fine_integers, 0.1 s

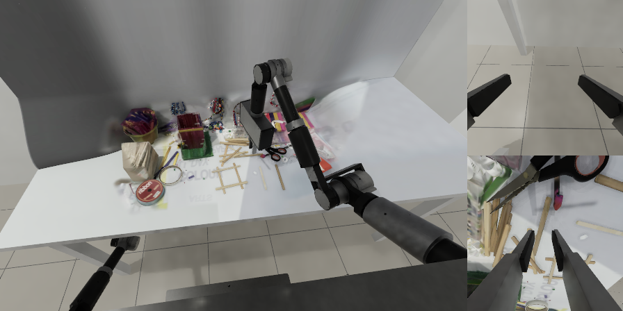R 624 -136 48, 1 0 -100, -96 -27 -1, 21. L 654 411 -385, 75 0 -66, 0 -100 1, 82. Base. Head -7 50. Camera 143 -9 611, 63 -7 -77, -12 -99 0
62420,-13607,4792,-25007,18946,-73,2068,65413,41082,-38464,28542,143,12923,8200,0,0,0,-1221,8716

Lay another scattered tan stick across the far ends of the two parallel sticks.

62658,-13598,4566,-24741,19310,-73,2118,65395,41100,-38475,28558,166,12915,8200,-21,-22,2,-1209,8705
